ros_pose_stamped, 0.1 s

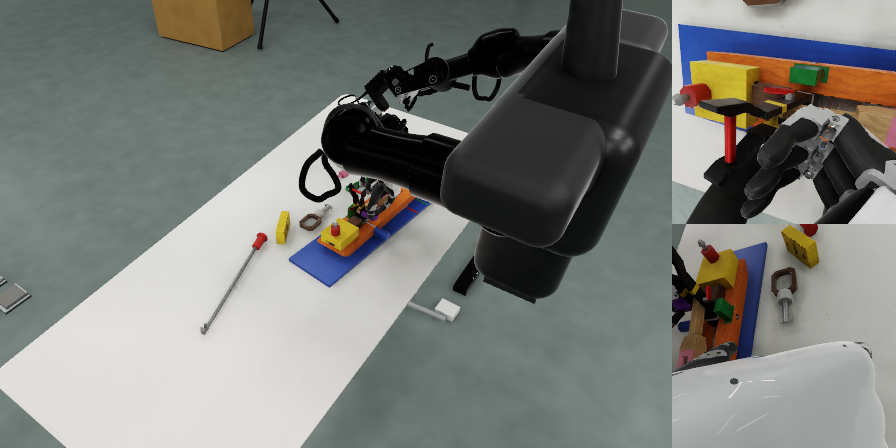R 504 -121 74, -17 75 -64, 95 -5 -32, 87, tips -34 88 226, -23 191 198, -40 120 158, -60 125 150, -80 130 142. L 347 -17 67, -2 37 -93, 1 -93 -37, 19, tips 36 127 221, 32 163 207, 41 123 159, 61 128 151, 82 134 144. Camera -118 796 841, 43 -62 -65, -82 -57 0
right_pose: {position: {x: 0.5044, y: -0.1211, z: 0.0743}, orientation: {x: -0.700, y: -0.573, z: -0.189, w: 0.381}}
right_gripper: {position: 0.0870}
right_thumb: {thumb_x: -0.0344, thumb_y: 0.0878, thumb_z: 0.2259}
right_index: {index_x: -0.0233, index_y: 0.1909, index_z: 0.1977}
right_middle: {middle_x: -0.0395, middle_y: 0.1199, middle_z: 0.1585}
right_ring: {ring_x: -0.0601, ring_y: 0.1249, ring_z: 0.1501}
right_little: {little_x: -0.0802, little_y: 0.1300, little_z: 0.1422}
left_pose: {position: {x: 0.3469, y: -0.0170, z: 0.0671}, orientation: {x: -0.982, y: -0.007, z: 0.008, w: 0.188}}
left_gripper: {position: 0.0193}
left_thumb: {thumb_x: 0.0363, thumb_y: 0.1269, thumb_z: 0.2213}
left_index: {index_x: 0.0321, index_y: 0.1632, index_z: 0.2070}
left_middle: {middle_x: 0.0409, middle_y: 0.1226, middle_z: 0.1590}
left_ring: {ring_x: 0.0613, ring_y: 0.1277, ring_z: 0.1509}
left_little: {little_x: 0.0817, little_y: 0.1344, little_z: 0.1444}

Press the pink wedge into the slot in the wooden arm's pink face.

right_pose: {position: {x: 0.5117, y: -0.1884, z: 0.0487}, orientation: {x: -0.762, y: -0.539, z: -0.145, w: 0.327}}
right_gripper: {position: 0.0931}
right_thumb: {thumb_x: -0.0344, thumb_y: 0.0879, thumb_z: 0.2259}
right_index: {index_x: -0.0235, index_y: 0.1905, index_z: 0.1979}
right_little: {little_x: -0.0801, little_y: 0.1300, little_z: 0.1421}
left_pose: {position: {x: 0.3469, y: -0.0170, z: 0.0671}, orientation: {x: -0.982, y: -0.007, z: 0.009, w: 0.188}}
left_gripper: {position: 0.0000}
left_thumb: {thumb_x: 0.0363, thumb_y: 0.1261, thumb_z: 0.2216}
left_index: {index_x: 0.0322, index_y: 0.1630, index_z: 0.2070}
